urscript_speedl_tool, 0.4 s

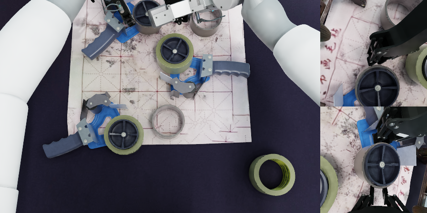R 5 791 438, -55 79 28, -31 -50 81, 16. L -93 786 407, 20 98 -5, 38 -12 -92, 15. Camera 828, -1 98 20, 100 1 0

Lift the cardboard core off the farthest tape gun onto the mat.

speedl(in_tool([0.008, 0.017, -0.024, 0.00, 0.00, 0.00]), a=5) # right
rq_move(203) # right
speedl(in_tool([0.009, -0.001, -0.018, 0.00, 0.00, 0.00]), a=5) # left
rq_move(203) # left
